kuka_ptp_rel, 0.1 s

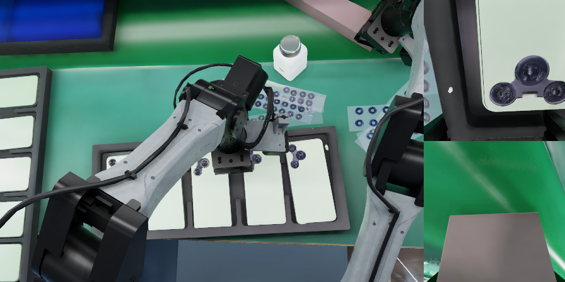R joints -16 154 141 -60 -24 112, 572 -264 28, 36 32 -88, -80 58 -12, 48. L joints -28 113 77 -53 1 58, 320 -2 34, 1 -3 -100, -100 -8 -1, 67. Camera 130 -74 770, 27 15 -95, 3 -99 -15

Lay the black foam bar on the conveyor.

R: PTP_REL {A1 0.06, A2 0.00, A3 0.00, A4 0.09, A5 0.08, A6 -0.04}
R: GRIP(75.9)
L: PTP_REL {A1 0.04, A2 -0.03, A3 -0.12, A4 0.12, A5 -0.29, A6 0.06}
L: GRIP(87.8)
